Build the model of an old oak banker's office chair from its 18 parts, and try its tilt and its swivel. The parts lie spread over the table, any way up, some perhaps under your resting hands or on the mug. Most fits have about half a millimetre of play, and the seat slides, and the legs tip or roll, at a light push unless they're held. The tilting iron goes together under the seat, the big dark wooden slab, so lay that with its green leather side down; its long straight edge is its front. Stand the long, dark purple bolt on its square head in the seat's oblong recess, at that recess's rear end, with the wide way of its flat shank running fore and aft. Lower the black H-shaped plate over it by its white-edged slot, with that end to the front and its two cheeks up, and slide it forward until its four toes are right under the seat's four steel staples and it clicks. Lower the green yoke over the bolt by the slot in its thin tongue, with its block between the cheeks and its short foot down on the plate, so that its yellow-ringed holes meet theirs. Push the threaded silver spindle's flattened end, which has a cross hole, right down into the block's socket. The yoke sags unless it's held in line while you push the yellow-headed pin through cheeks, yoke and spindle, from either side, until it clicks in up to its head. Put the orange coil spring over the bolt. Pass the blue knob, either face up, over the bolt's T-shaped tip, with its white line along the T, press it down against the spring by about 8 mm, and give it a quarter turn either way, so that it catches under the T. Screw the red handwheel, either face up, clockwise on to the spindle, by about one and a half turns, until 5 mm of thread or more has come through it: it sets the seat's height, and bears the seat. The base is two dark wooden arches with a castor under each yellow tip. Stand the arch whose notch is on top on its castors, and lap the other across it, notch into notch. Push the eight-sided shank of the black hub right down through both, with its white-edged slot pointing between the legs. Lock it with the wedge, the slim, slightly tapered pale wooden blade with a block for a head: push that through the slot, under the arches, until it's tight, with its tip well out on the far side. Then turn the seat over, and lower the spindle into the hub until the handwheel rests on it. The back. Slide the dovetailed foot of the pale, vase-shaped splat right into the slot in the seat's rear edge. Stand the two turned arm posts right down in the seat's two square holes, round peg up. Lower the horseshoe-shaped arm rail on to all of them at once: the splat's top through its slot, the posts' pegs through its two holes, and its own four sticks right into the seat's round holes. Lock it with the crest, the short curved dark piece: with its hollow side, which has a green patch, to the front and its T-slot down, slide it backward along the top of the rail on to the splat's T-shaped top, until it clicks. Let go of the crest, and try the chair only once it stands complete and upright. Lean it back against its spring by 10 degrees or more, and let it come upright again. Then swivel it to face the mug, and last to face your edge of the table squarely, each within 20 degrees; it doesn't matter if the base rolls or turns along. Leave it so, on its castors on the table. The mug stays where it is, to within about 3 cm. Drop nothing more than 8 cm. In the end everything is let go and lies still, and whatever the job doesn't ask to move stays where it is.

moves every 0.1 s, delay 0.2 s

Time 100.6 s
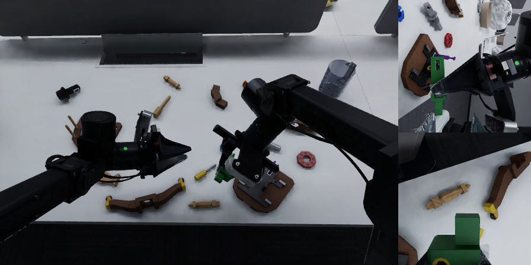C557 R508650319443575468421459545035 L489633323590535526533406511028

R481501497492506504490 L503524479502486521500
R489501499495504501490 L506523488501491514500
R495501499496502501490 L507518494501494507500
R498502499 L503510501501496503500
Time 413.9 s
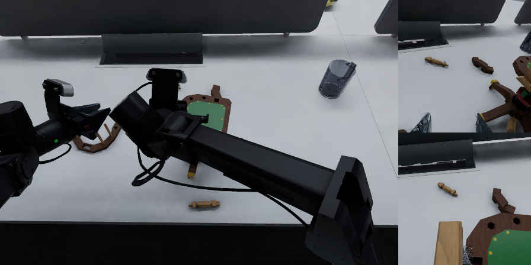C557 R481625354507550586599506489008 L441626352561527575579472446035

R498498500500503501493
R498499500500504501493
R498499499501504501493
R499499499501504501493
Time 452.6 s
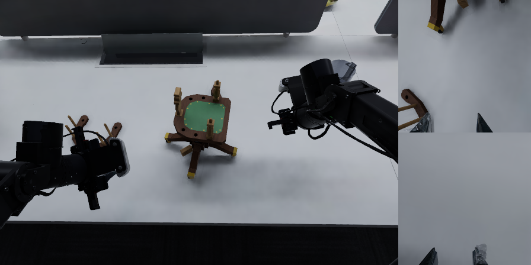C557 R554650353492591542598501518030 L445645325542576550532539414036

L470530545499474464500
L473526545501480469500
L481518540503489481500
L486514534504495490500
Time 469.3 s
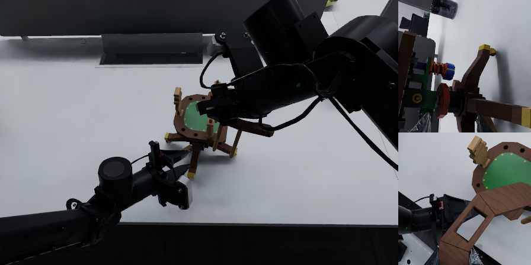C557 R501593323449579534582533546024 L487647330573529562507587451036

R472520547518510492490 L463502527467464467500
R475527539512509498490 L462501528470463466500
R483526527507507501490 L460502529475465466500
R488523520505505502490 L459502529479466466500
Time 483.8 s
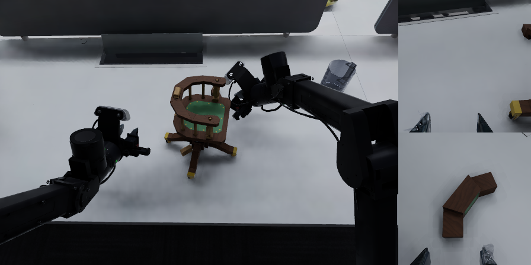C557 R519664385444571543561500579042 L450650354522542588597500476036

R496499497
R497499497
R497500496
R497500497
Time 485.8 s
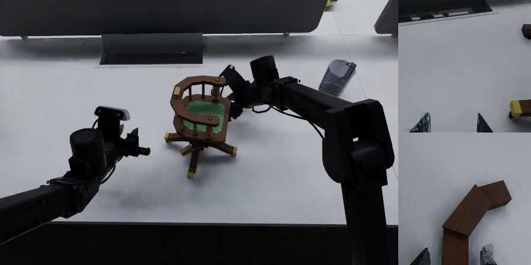C557 R514669388443570542560501580042 L450650354522542588597500476036

R494505501
R496502500
R498500500
hold
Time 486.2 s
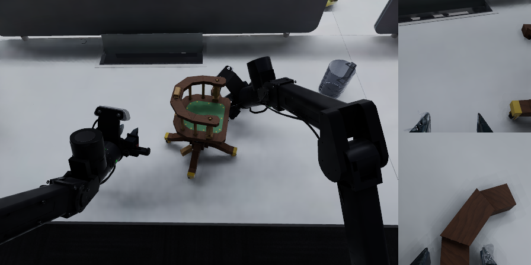C557 R512671389443571542560501580042 L450650354522542588597500476036

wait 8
R499500500500500500460
R499500500500500500460
R499500499500500500472
R500500499500500500480
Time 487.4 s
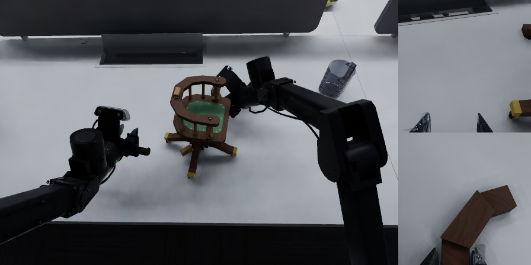C557 R512671389443570542560501580025 L450650354522542588597500476036

R500500500500500500480
R500500500500500500480
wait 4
R501490500 L502494494502500500500
R501481500 L505488488504500499500
R511477494 L509477477511501496500
R521474489501501500490 L511469470518501494500
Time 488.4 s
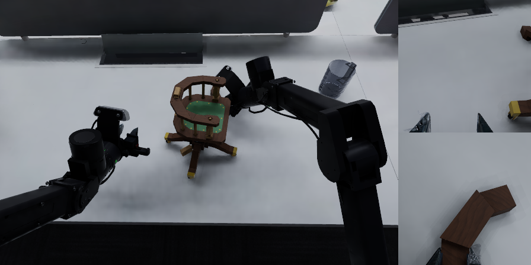C557 R512670389443571541560502580021 L451648353522540589597500475036

R532474482500501499490 L512463468522500491500
R539475478 L512460469524500488500
R544471471499502499490 L510465473519500488500
R547467466500502499490 L507470477514499490500
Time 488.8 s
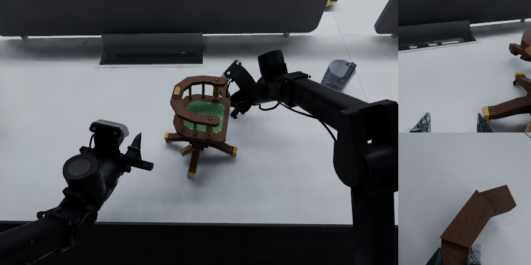C557 R520662384444571542561502579021 L456637342527518594596499472036

R548464461500503498490 L504479484508499493500
R547463458499503498490 L502488488504499496500
R544462455498503498490 L500496494
R541462452498504499490 L499501498
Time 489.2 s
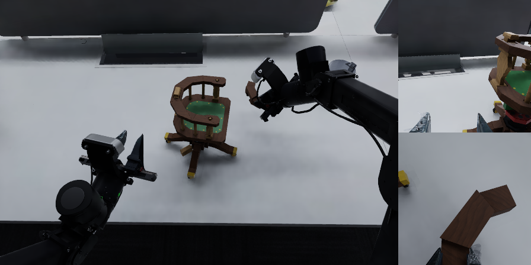C557 R538649372447573544565501576021 L460627334529498596595493471036

R535461449498505498490 L498503499
R530460448498506498490 L499504499
R520457446498508498490 L499504500
R512456445498510499490 L499505500
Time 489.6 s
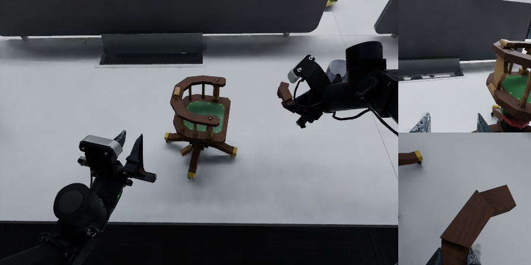C557 R554633356452574547570500571021 L460625333529496596595493471036

R490458451498512499490 L499504500
R473461458498514500490 L499504500
R453470473499513501490 L499504500
R445476486500514501490 L499504500
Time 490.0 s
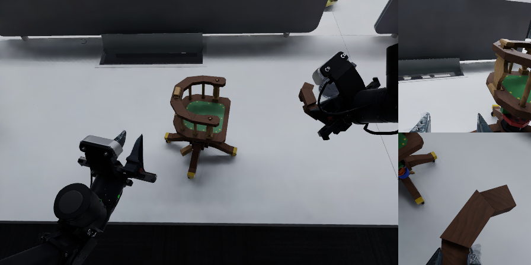C557 R554615337458574553577499563021 L460625333529497596595493471036

R438486501500513502490 L499503500
R438491511501513502490 L499503500
R438497518502512502490 L499503499
R438499521503510502490 L499503499
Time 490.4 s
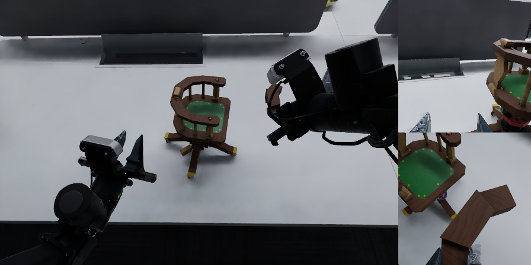C557 R530607331463574556583500555021 L460625333529497596595493471036

R444501523503509502490 L499504500
R450503524503507501490 L499505500
R462503521503506500490 L499504500
R470503518503505500490 L499503500
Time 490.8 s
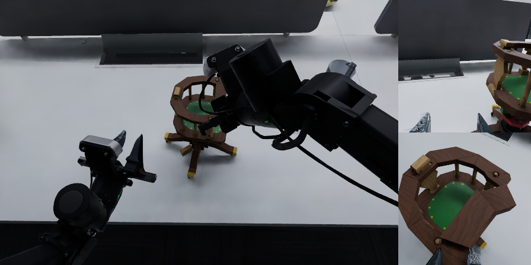C557 R505608337466573560587501549021 L460625333529497596595493471036

R480501514502504500490 L499504500
R486500512502503500490 L499503500
R489500510502502500490 L499503500
R489501509502502499490 L499503500
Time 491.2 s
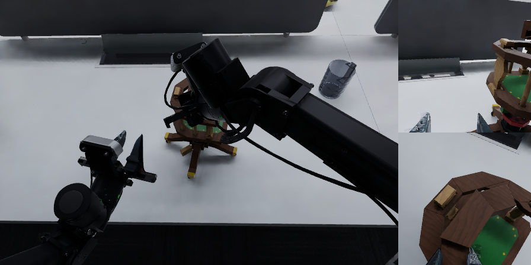C557 R493610341467572561589501546021 L460625333529497596595493471036

R494500507502502499490 L499503500
R499499505 L499503500
R503497504502503499490 L499503500
R504498503 L499503500
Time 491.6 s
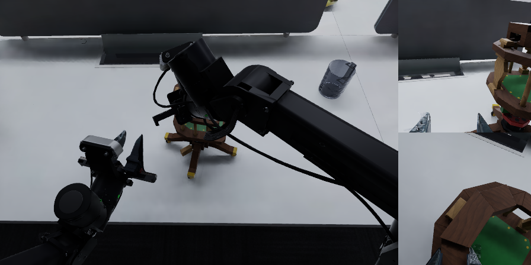C557 R489611343467572561589501546021 L460625333529497596595493471036

R504499503 L499503500
R503499502 L499503500
R503499502 L499503500
R503499502 L499503499
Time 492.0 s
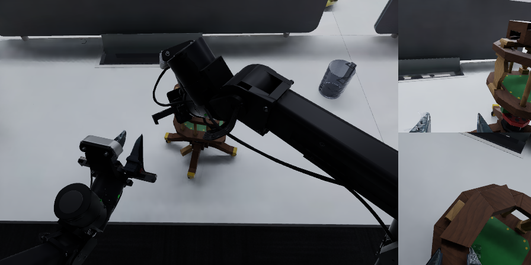C557 R489611344468571562589501545021 L460625333529497596595493471036

R504499503 L500503499
R504499503
R503499502
R502500502
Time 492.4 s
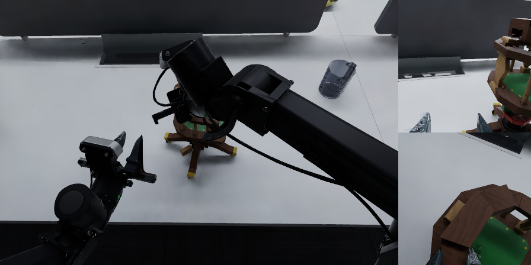C557 R489611344468571563590501545021 L460626333528498596596493472036

R502500502
R502499502
R502499502
R503499501
R503499501
R503500501
R502503501
R501505502
R500505502501502499490
R500502502
R501502502
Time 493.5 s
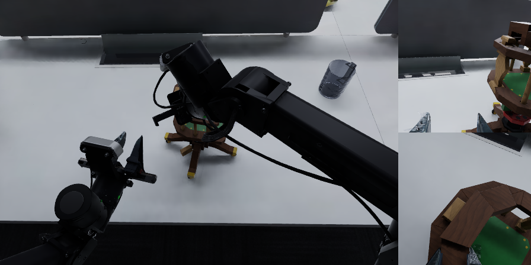C557 R489612344469572562590501544021 L460626333528498596596493472036

R502501502
R502500503
R502500502
R502500502
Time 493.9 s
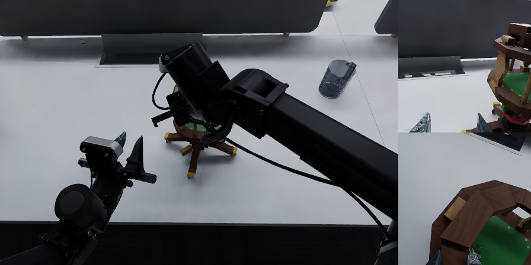C557 R489613344469572563590500544021 L460626333528498596596493472036

R502500503
R502499502
R502499502
R502499502
R502499502
R502499503
R501499502
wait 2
R501500501
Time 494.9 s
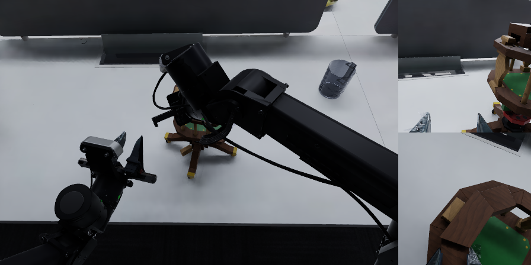C557 R489613344470571563590500543021 L460626333528498596596493472036

R501500502
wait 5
R501501501499500499490
hold
hold
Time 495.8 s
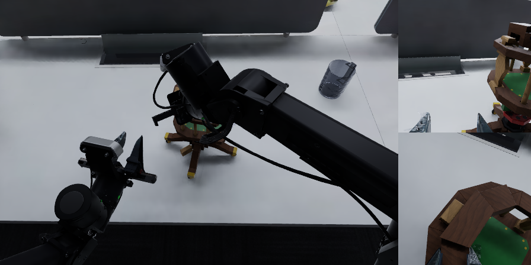C557 R489613344470571564590500543021 L460626333528498596596493472036

hold
hold
hold
hold
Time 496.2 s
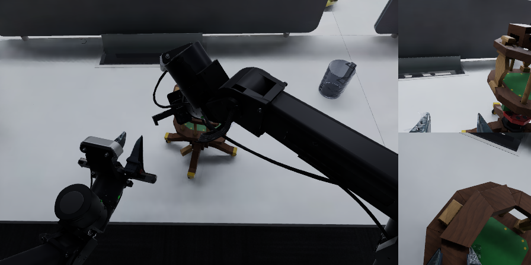C557 R489613345471572563590499543021 L460626333528498596596493472036

R500500498
R499499498
R499500498
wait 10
R500500500
R500501500
R499501500
R498502500
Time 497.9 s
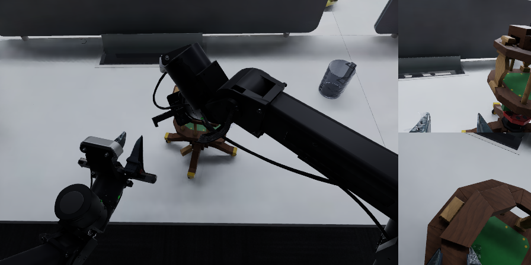C557 R489613344471572563590499543021 L460626333528498596596493472036

R497501501
R496501501
R496501502
R496502502
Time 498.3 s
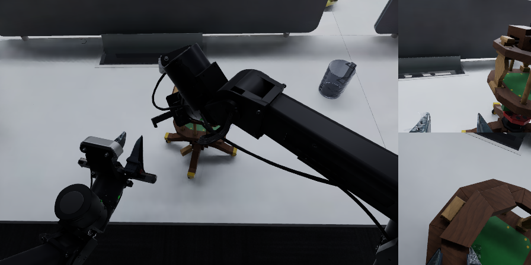C557 R488613344470572563590500543021 L460626333528498596596493472036

R497502502
R496501502
R497501501
R498501501
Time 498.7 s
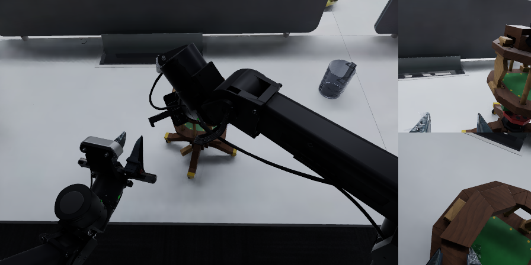C557 R487613344470572563590499543021 L460626333528498596596493472036

R499502501
R499502501
R499502501
R499501501
R499501501
R499502501
R499502501
R499501501
hold
R499502501
R499502501
R501501501
R503501501
R504501501500501500490
R505500501
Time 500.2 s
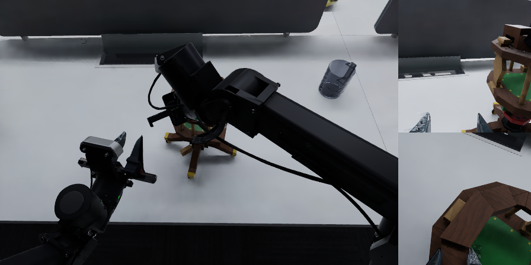C557 R487614344471572563590499543021 L460626333528498596596493472036

R504500501
R503500501
R502500501
hold
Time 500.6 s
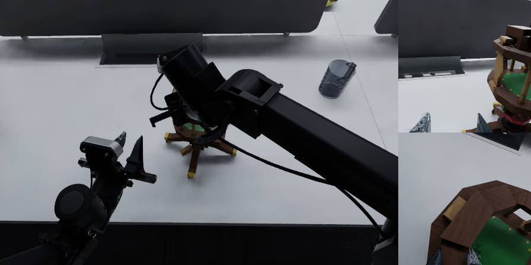C557 R488614344471572563591499543021 L460626333528498596596493472036

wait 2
R501499501500501500490
R501498501500502500490
R502498503500504500490
R502499505500505499490
R501501504500503499490
R500503502
